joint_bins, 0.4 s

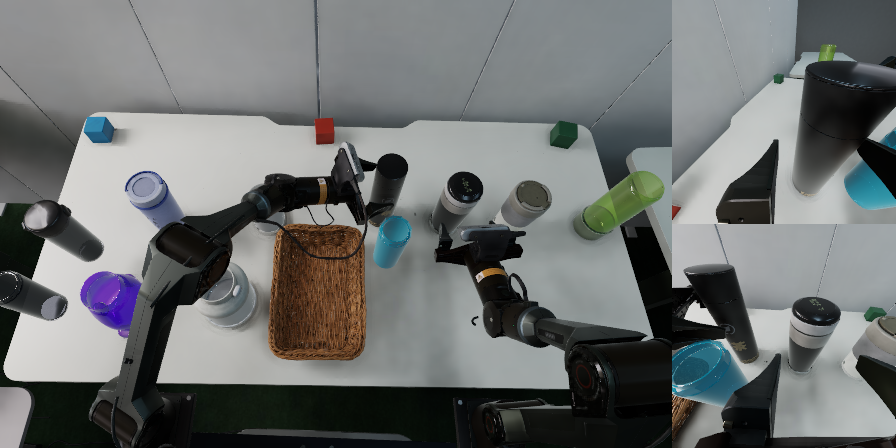R joints 6 90 -17 3 -45 -4, 356 -282 159, 90 6 -42, 7 -100 0, 95. L joints -28 138 -95 77 -43 -54, 459 -106 146, 28 -90 -33, -96 -29 -1, 97. Camera 5 1 923, 42 -2 -91, 1 -100 2

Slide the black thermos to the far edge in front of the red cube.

128 128 128 128 128 128 248 127 130 126 128 129 127 255
